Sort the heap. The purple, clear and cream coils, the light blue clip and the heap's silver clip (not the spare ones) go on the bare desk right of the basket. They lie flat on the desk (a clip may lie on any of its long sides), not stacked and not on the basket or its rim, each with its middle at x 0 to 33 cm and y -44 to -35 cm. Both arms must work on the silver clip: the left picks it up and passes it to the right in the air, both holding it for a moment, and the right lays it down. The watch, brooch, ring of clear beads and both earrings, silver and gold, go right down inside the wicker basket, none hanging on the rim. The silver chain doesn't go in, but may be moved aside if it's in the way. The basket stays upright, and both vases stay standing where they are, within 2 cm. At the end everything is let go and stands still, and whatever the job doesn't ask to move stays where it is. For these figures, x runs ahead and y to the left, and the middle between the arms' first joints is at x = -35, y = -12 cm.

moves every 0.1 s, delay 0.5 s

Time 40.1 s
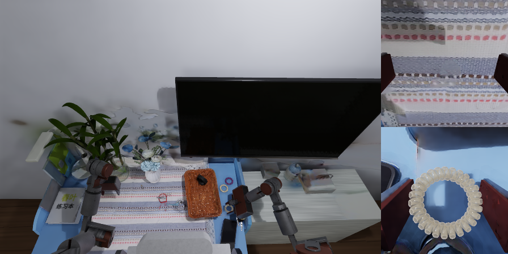C548 R549802359449586499498500600050e625772296 L379787377500600499600500501084e374764317

hold
hold
R500500500500500501514
R500500500500500501509
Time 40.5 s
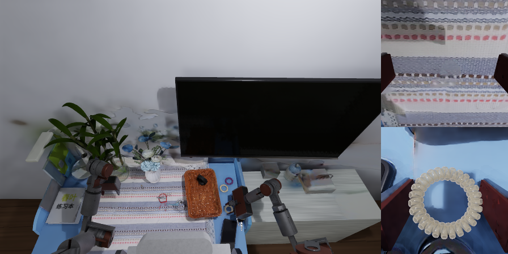C548 R549804359449586499498500600050e625772295 L379787377500600499600500501084e374764317

hold
hold
hold
hold
hold
